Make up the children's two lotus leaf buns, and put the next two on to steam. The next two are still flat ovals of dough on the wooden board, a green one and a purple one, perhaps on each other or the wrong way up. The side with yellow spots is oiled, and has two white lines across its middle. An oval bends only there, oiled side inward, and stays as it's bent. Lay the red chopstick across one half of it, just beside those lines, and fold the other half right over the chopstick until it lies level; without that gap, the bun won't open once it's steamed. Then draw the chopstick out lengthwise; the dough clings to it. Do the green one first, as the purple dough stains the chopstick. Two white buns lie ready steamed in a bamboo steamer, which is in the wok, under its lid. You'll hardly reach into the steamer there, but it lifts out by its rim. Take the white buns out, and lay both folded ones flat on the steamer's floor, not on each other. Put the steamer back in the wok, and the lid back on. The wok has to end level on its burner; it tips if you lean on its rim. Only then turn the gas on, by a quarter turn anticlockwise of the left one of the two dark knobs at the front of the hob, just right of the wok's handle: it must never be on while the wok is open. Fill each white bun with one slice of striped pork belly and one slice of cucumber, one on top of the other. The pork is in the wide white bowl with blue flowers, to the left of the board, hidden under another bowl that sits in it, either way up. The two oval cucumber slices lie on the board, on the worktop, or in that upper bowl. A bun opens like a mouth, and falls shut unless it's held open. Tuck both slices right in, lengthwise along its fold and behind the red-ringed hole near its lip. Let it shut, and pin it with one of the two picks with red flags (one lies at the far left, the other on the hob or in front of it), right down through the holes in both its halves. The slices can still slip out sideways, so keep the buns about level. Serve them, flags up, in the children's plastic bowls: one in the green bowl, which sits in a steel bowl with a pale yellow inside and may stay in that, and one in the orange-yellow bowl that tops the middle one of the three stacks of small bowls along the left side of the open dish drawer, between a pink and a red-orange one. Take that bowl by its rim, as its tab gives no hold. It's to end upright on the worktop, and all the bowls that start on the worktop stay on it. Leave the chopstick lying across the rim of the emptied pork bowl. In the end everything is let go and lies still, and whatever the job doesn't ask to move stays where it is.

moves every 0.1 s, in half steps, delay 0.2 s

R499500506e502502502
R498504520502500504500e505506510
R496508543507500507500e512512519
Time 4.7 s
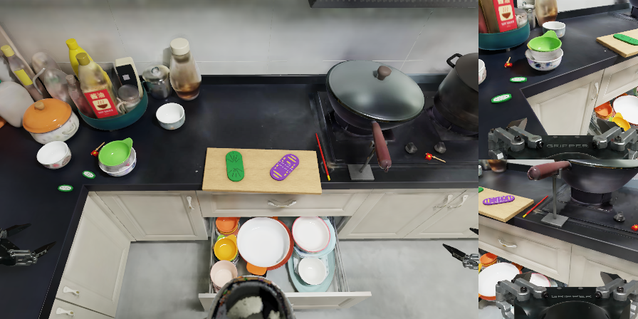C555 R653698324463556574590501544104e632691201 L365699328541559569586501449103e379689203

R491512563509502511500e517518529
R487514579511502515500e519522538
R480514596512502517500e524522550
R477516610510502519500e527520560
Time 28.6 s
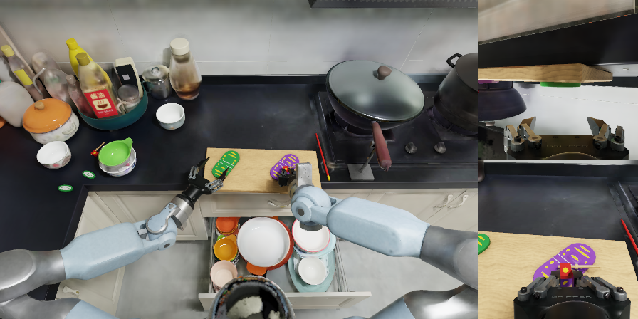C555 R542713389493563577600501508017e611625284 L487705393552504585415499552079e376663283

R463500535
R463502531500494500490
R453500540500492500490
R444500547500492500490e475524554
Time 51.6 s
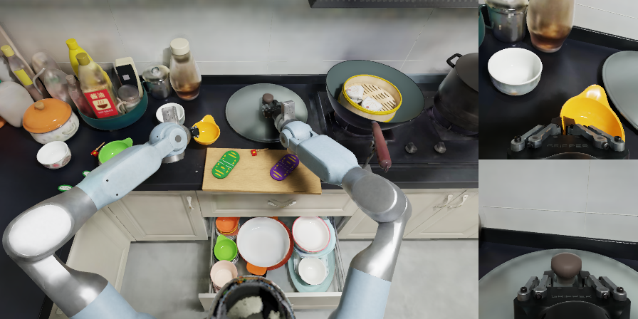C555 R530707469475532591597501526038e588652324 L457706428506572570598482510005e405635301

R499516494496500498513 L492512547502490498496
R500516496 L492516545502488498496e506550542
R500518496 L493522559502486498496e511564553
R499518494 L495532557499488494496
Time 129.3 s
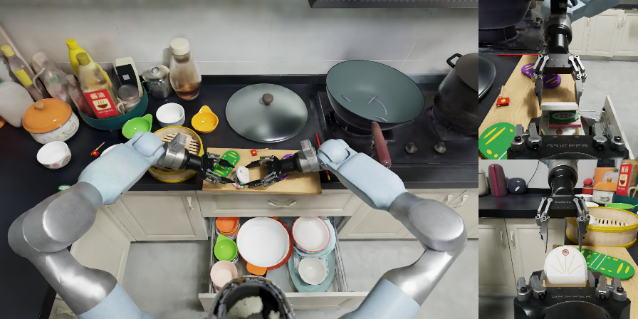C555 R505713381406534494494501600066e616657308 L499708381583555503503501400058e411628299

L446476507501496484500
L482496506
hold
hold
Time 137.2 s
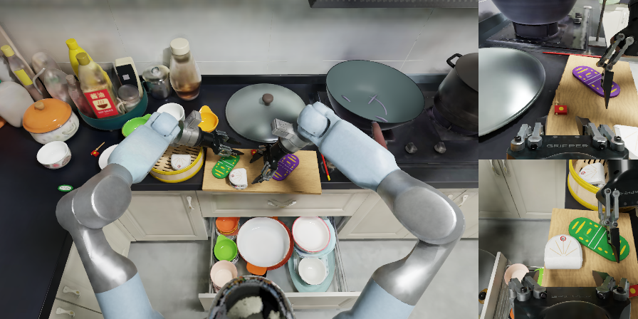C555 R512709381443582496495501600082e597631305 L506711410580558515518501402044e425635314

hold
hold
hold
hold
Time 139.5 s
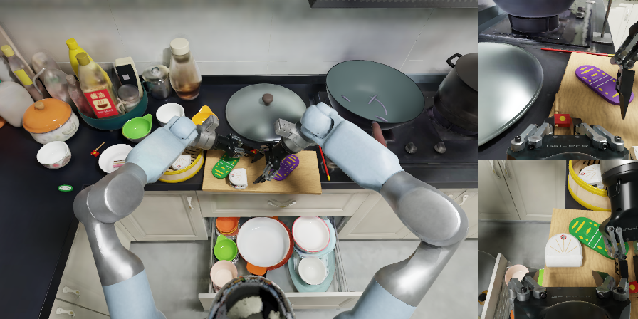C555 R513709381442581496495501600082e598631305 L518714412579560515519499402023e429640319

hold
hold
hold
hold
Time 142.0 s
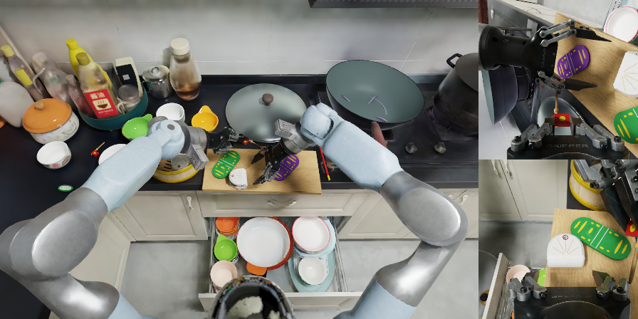C555 R513709381442581496495502600082e598631305 L509687399568558545433574507023e421614287

L510494495578566545490
L507494493578568545490
L505498494578568547490
L507498493578568547490
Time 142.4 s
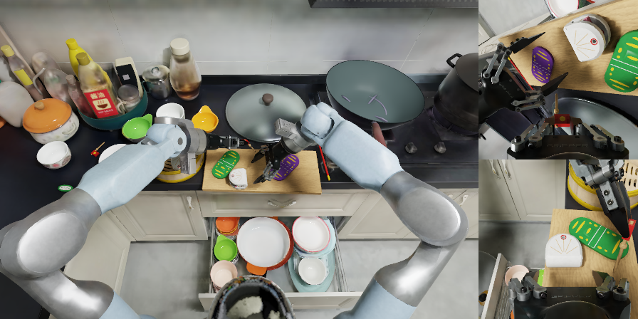C555 R513708381442581496495501600082e598631305 L509688398569557545430536561023e417617288

L498502478539550533490
L485506465500530522490
L473500470494524523490e528486500
L475498472494526523490e532486503
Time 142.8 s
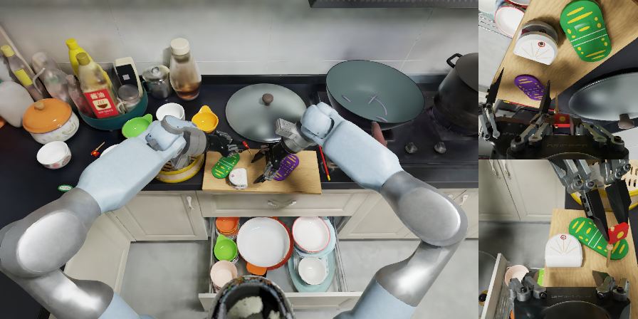C555 R513708381442581496495501600082e598631305 L508690393570562536455498589023e418616288

L475502470494526523490
L475502472494524521490
L485502485495514512490
L487502489497512512490
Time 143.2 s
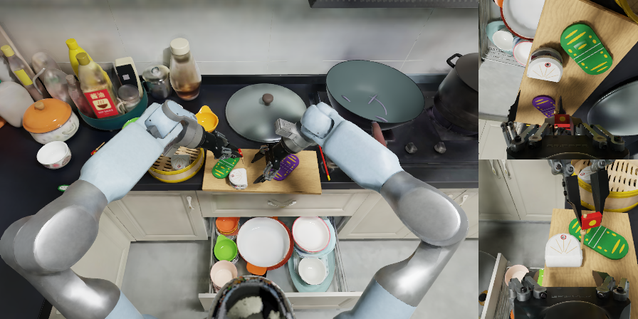C555 R513709381442581496495501600082e598631305 L503691386564574519474497597023e423614289

L484508479495516514490
L488506481495516512490
L491510493499508506490
L496514498
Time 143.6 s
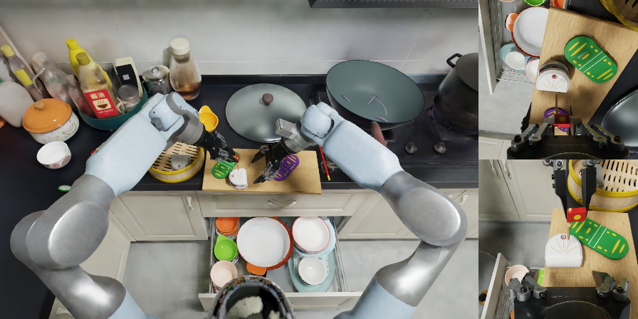C555 R513709381442581496495501600082e598631305 L501692382559580511485498599023e427614291

L496514496
L496514496e485510507
L496512498498500502490e483512508
L502512496
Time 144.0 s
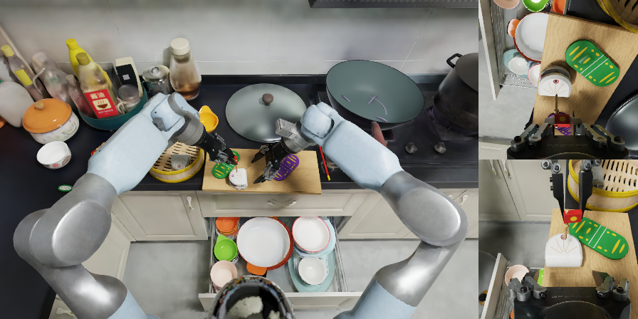C555 R513709381442581496495501600082e598631305 L500694382558580511485497599023e427614292

L504510496
L500506496
L500504496
hold
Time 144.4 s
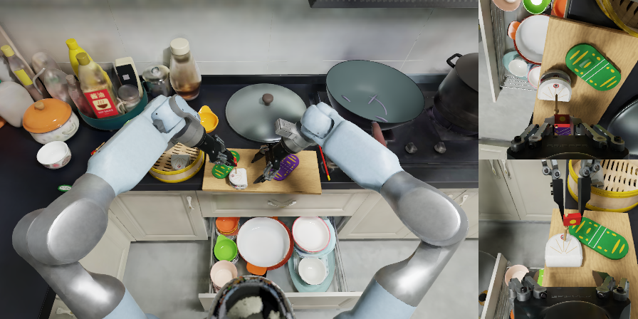C555 R513709381442581496495501600082e598631305 L500696381558581510485498599023e425616293

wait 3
L496500500
L492500499
L490502499
L488502497
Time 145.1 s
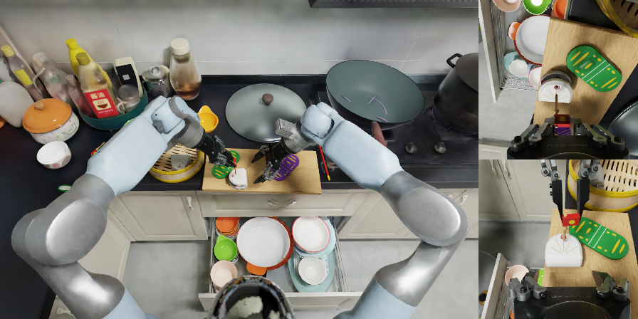C555 R513709381442581496495501600082e598631305 L499696381558581510485498599023e424616292

L488502497
L488502497
L492502497
L496500498
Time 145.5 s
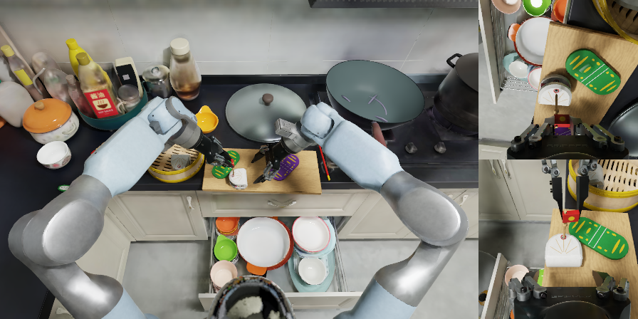C555 R513709381442581496495501600082e598631305 L497697381558581510485498599023e423616292

hold
L498504498
L498508498
L498508500
L498508500
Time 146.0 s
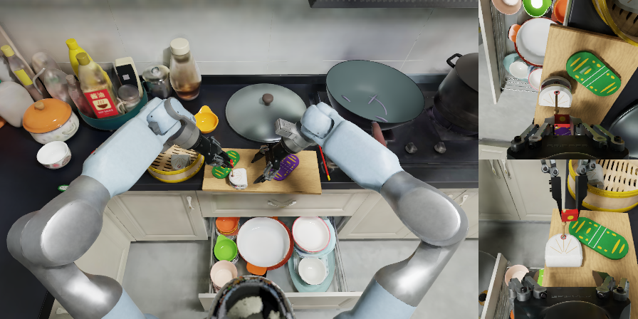C555 R513709381442581496495501600082e598631305 L497697381558581510486498599023e423616292

L498512500
L498510500
L498512500
L498512500
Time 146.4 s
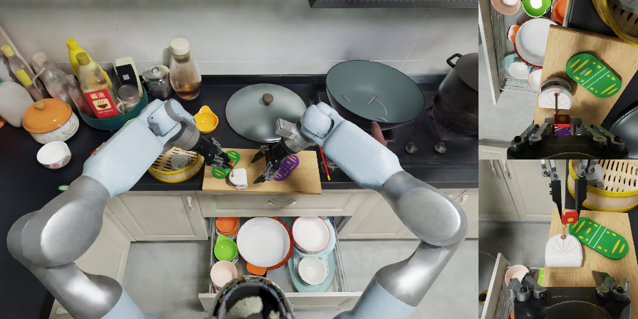C555 R513709381442581496495501600082e598631305 L497699381558581510486498599023e423616292

L498514498
L498514498
L498510500
L498510500
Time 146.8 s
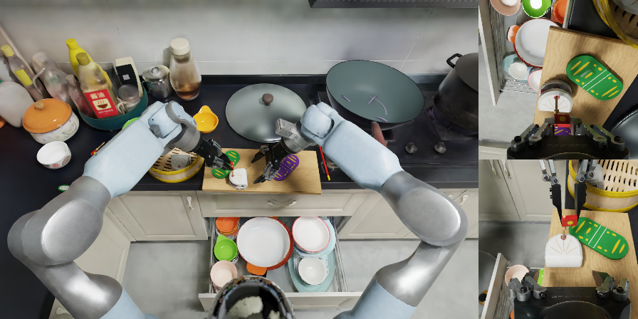C555 R513709381442581496495501600082e598631305 L497701381558581510485498599023e422617293

L498512500
L498514500
L498514498
L498512498
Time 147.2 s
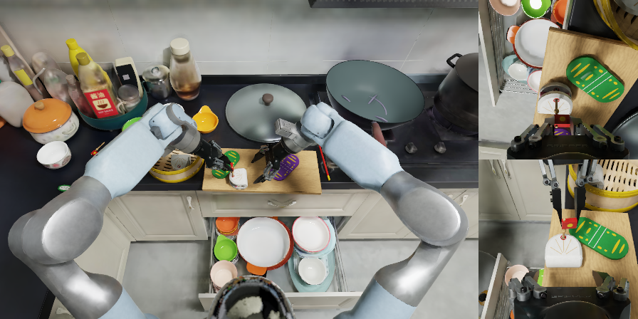C555 R513709381442581496495501600082e598631305 L497703381558581510485498599023e422617293

L496512500
L496512500
L498512500
L498512498
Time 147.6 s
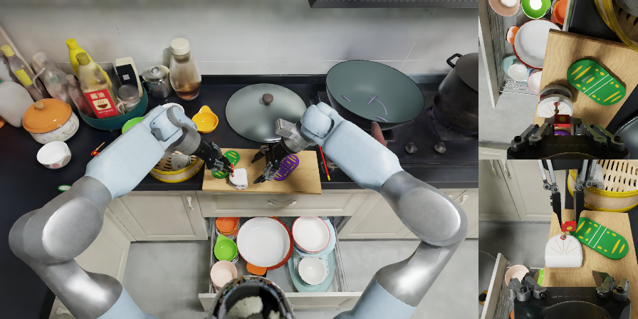C555 R513709381442581496495501600082e598631305 L497704381558581510485498599023e422618294

L498512498
L498508500500500500540
L498504500500500500540
L498502500500500500540
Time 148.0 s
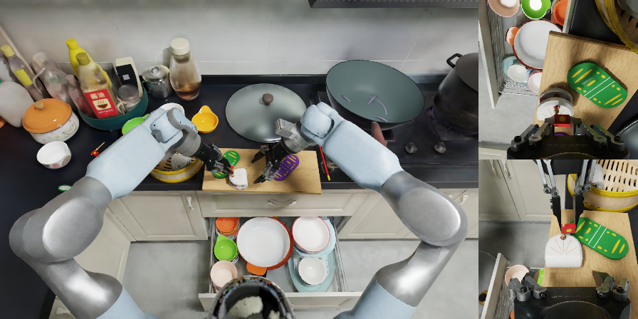C555 R513709381442581496495501600082e598631305 L497706381558581510486498599027e422618294

L498502500500500502536
L498502500500500502523
L498502500498500500513
hold
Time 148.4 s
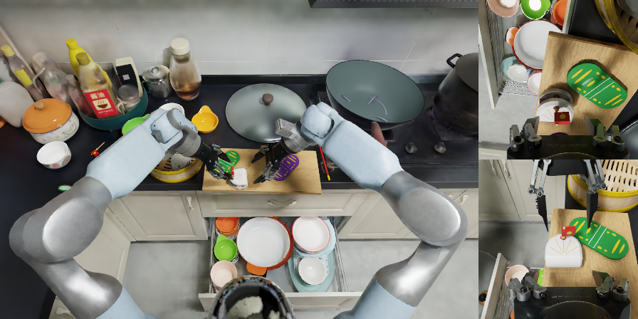C555 R513709381442581496495501600082e598631305 L497706381558581510486498599078e422618294

hold
hold
hold
hold
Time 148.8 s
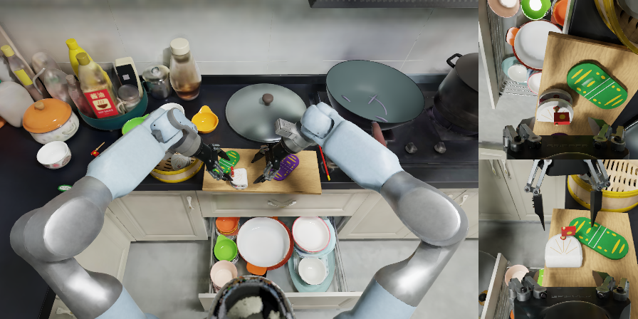C555 R514709381443582496494501600082e599631304 L497707381559580510486498599080e421619296

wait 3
R528494502500500496500 L516520495501506494500
R559488505499500490500 L531540491503512488500
R567482508501502490500 L533548487501512486500
R565482508501502490500 L525536492499508492500
R569484506501500488500 L520528496
R563486507501502490500 L518522498
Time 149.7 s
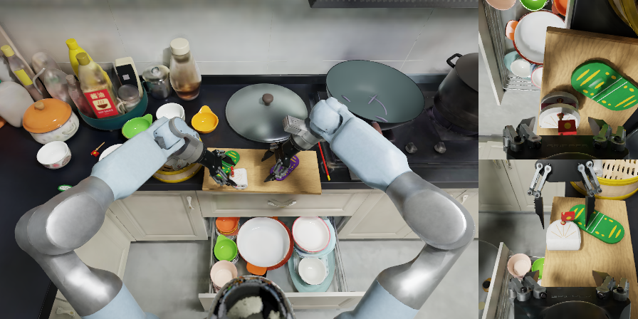C555 R525706381448585496495502600082e600629302 L502714379565576506492499600080e420622299

R535490505 L516522499
R512496501e492490495 L518524498
Re490490497 L514518499
L510510497
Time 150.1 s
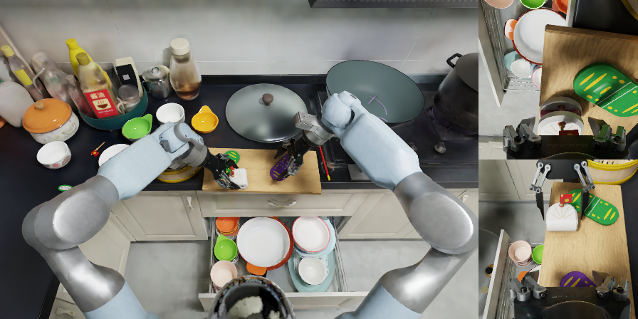C555 R533704382451587497495501600082e600628300 L505719380565576506493498600080e421624301

L506502499500500498460
L506500499500500498460
L504500500502500498460
L504498500502500498460
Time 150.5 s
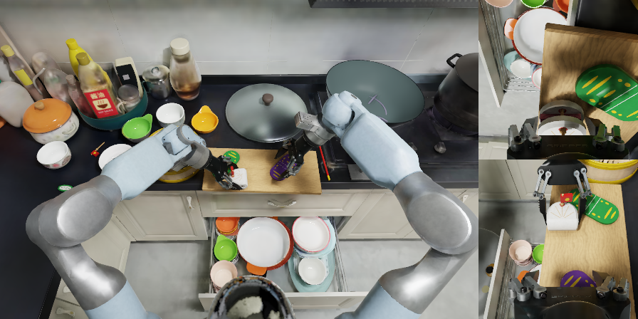C555 R533704382452588497496501600082e599627300 L505720380565576506493499600065e421624302

L504498498500500500460
L504500498500502500460
L504500500
L502500500
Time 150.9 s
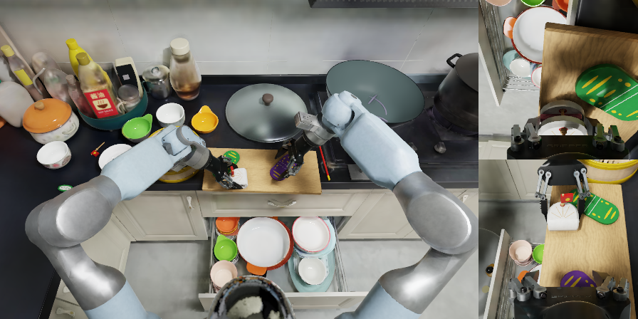C555 R533704382452588497496501600082e599627300 L506720380565576506493498600066e421624302

hold
hold
L502484500
L502470500
L502462502
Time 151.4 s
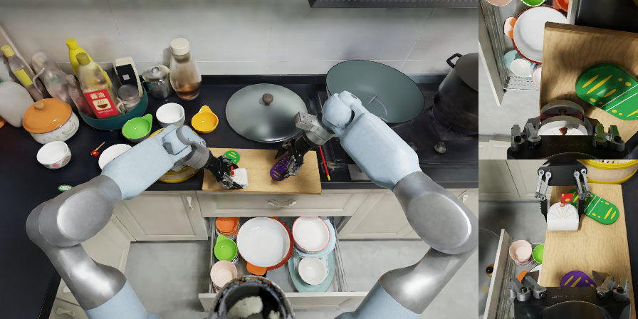C555 R533704382452588497496501600082e599627300 L506720379565576505493499600066e421624302

L504466504
L504474502
L504478502
Re490492499 L502480502
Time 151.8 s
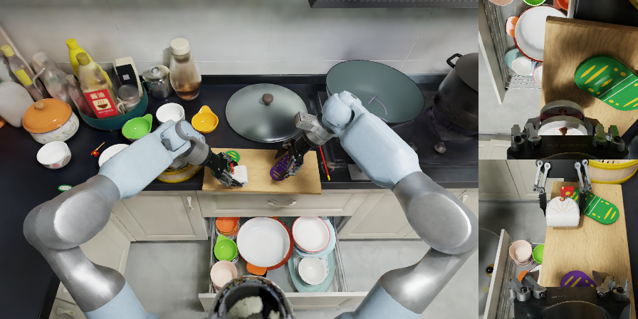C555 R533704382452588497496501600082e599627300 L506715379565576505493499600066e421623300

Re490490499 L502482502
L502482500
L504482500
L504482502
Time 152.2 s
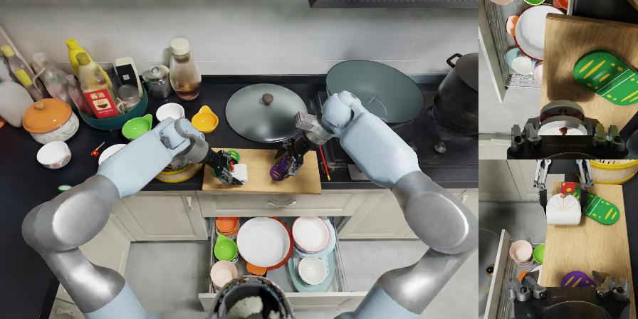C555 R533704382452588496495502600082e598626299 L505712379565576505493499600066e421622300

L504486502
L504490502
L504492500
L502494500
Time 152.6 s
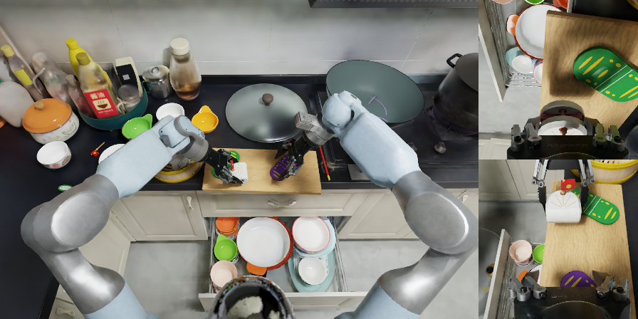C555 R533704382452588497496502600082e598626299 L506711380565576505493498600066e421622299

L502496500
hold
hold
hold
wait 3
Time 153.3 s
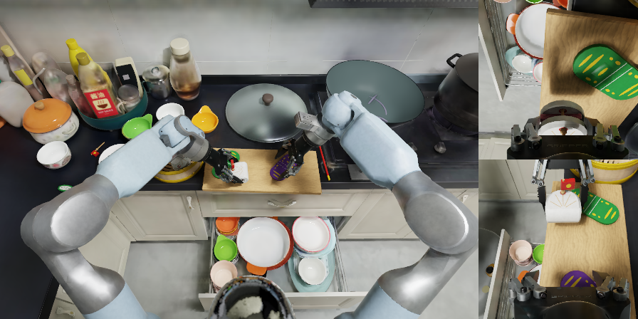C555 R533704382452588497496501600082e598626299 L506710380565575506493498600066e421622299

hold
L473494514500492500490
L448488529500486500490
L431486540500482500490
L456492526500490500490
L456492524500490500490
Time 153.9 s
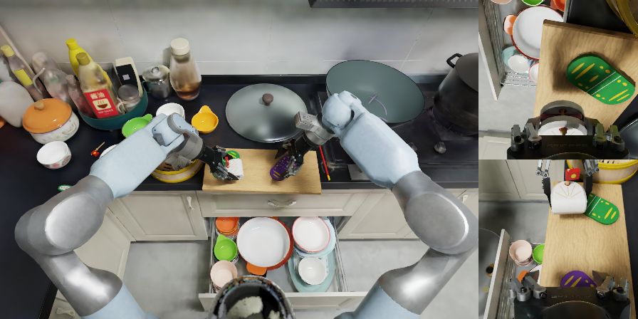C555 R533704382452588497496501600082e598626299 L498708385565575511485498599066e418622297

L444490529500486500490
L429488538500482500490
L456492524500488502490
L456494524500490502490e499496494
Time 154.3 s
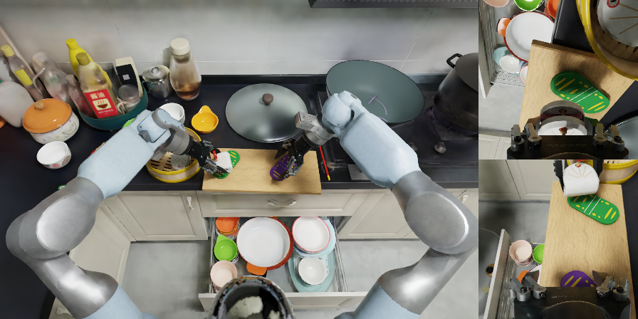C555 R533704382452588497496501600082e598626299 L489706389564575516477499597066e416622296

L444494531500486500490
L429492540502482500490
L454494526502488500490
L456496526500490502490
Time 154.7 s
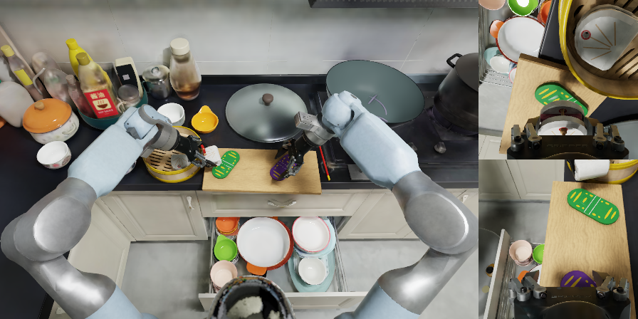C555 R533704382452588497496501600082e598626299 L479705395562575522469499595066e414623295

L444498531500486502490
L429498538500482500490
L452502524500488500490
L454504524500490500490e503502506
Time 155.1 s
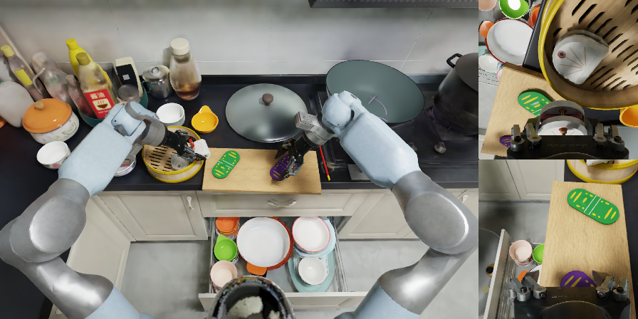C555 R533704382452588497496501600082e598626299 L469703401560575528460498592066e412624295

L444504531498486500490e503504508
L427504538498482502490
L454502524500490500490
L456504522500490500490
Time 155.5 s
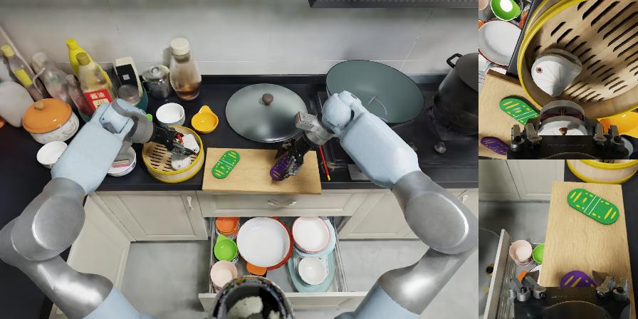C555 R533704382452588497496501600082e598626299 L458703407557575533452498588066e411625295

L444506529500486500490
L429504536500482500490
L452504524500488500490
L454504524500490500490
